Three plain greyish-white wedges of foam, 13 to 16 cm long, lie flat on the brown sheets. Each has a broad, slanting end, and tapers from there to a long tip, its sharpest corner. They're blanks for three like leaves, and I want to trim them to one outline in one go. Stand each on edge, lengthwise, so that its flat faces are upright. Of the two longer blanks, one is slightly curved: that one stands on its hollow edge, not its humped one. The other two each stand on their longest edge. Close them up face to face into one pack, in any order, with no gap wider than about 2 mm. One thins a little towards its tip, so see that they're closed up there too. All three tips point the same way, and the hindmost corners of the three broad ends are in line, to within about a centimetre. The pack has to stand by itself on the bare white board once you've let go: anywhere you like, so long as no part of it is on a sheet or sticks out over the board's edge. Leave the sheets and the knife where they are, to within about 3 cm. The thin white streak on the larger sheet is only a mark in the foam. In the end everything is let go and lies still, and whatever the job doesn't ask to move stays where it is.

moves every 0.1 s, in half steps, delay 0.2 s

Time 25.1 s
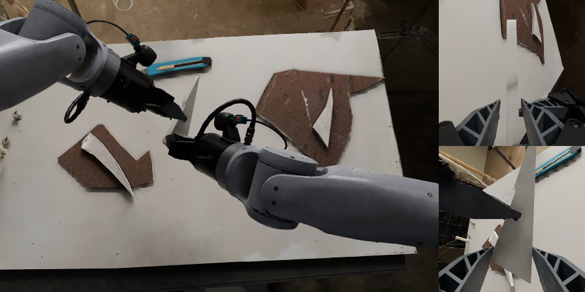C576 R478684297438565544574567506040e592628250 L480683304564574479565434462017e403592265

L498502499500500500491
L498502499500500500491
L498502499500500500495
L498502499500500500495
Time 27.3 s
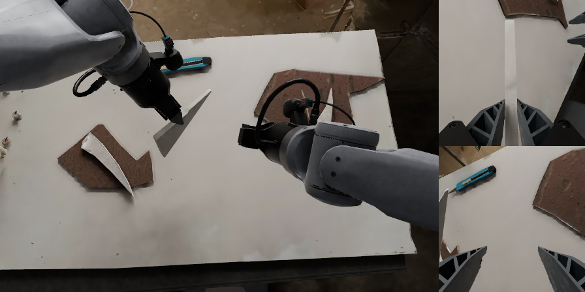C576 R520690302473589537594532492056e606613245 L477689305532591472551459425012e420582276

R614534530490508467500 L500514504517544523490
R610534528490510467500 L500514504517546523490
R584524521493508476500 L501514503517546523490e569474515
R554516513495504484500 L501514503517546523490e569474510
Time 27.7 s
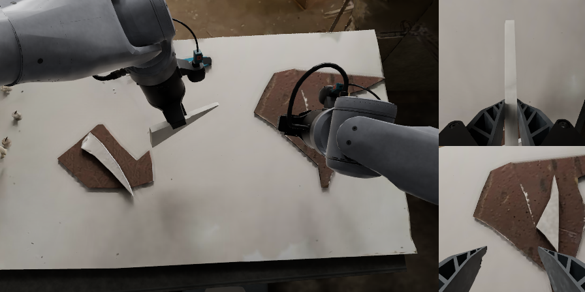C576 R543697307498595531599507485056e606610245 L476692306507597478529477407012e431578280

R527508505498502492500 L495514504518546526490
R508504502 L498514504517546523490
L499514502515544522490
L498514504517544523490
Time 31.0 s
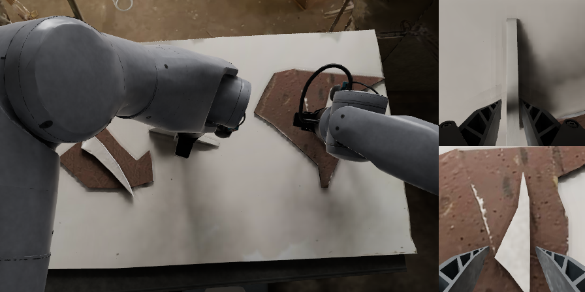C576 R551714312505596529599500483046e601615250 L475713309471596507474500403019e459585282

R500500500500500500488
R500500500500500500488
R500500500500500500488
R500500500500500500494
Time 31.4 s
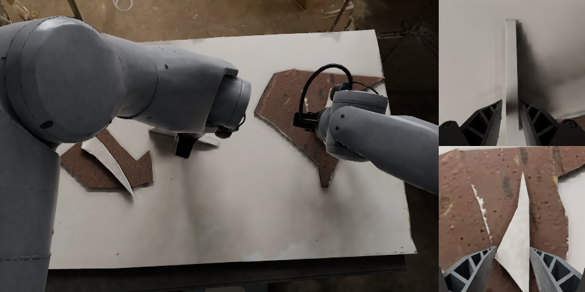C576 R551714312505596529599500483034e601615250 L475713308471596507474499403018e459585282

R500500500500500500494
R500500500500500500494 L500490500
R500500500500500500504 L500482500
L501460503
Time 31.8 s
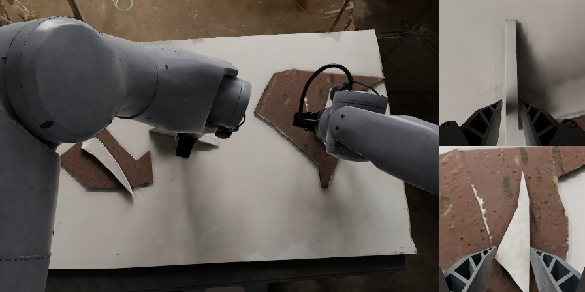C576 R551714312505596529599500483034e601615250 L475713308471596507474499403018e459584282

L501442503
L502448505
L500462504
L499480502
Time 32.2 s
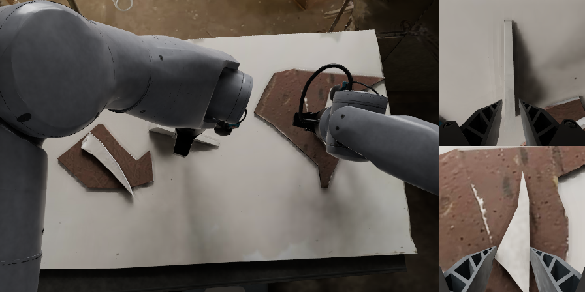C576 R551714312505596529599500483034e601615250 L475704308471596507474499403018e458579282

L501490503
hold
hold
hold
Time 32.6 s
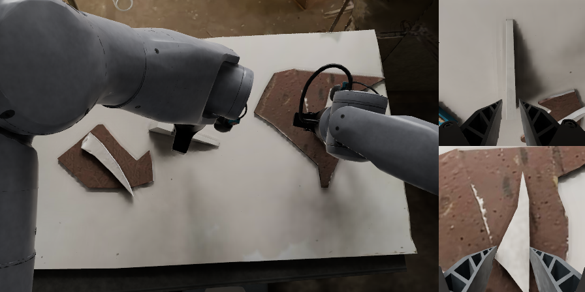C576 R551714312505596529599500483034e601615250 L475701308471596507474499403018e457576282

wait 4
L519488506493484487511
L540474515486468476511
L547466530484462471506
L548468528484460471500
L545470527484460471500
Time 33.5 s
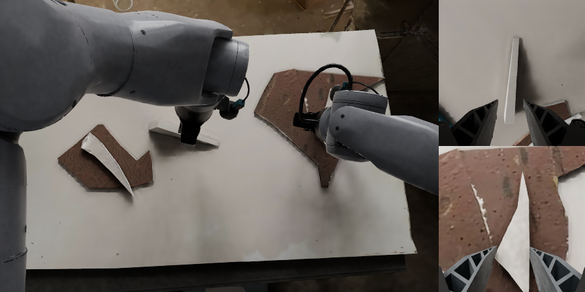C576 R551714312505596529599500483034e601615250 L482697310485599493492492401029e453576282

L547472523484462471500
R500490500 L546472525484460471500
R500480500 L547472523482460470500
R494454503504502505500 L544472524481460472500
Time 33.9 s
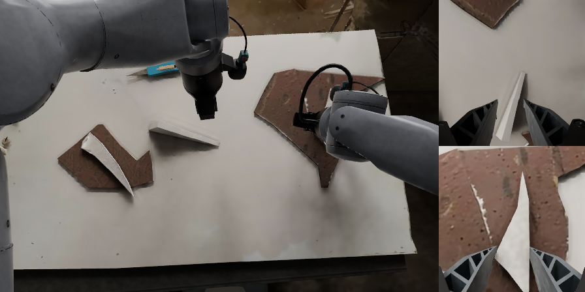C576 R551714312505596529599500483034e602615249 L492690314510597479518478404029e447578282

R487436507507502508500 L545472522483462473500
R467434510519506519500 L545472522483462473500
R449442513529510530500 L543472521481460472500
R441452504532510533500 L543472521482460470500
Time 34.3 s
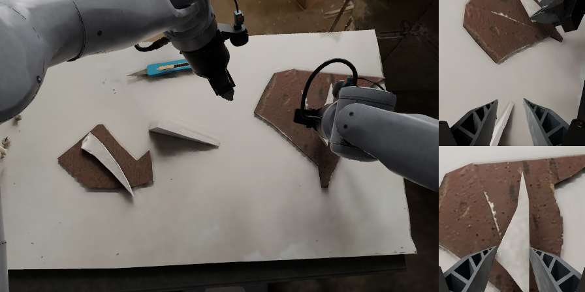C576 R547703313499593536598509481034e605612246 L502683318537589473537460417029e442584282

R437458502531510535500 L543472521482462470500
R434460500531510535500 L543472521481462472500
R435460503533510536500 L542474523483460473500
R434460500532510538500 L523488512490478485500
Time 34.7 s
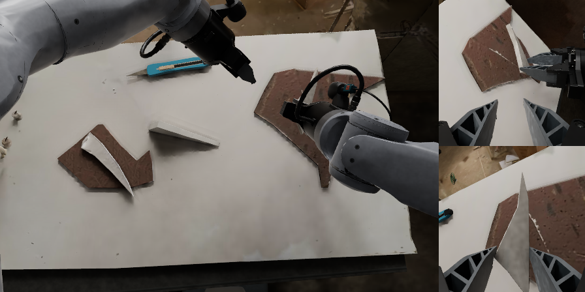C576 R533693316480578559590539479034e608612241 L513676323563574477548440436029e437589282

R436464500531510535500 L504502500496496495500
R447476496521506525500
R459488491513502518500 L501504498
R479492497506500510500
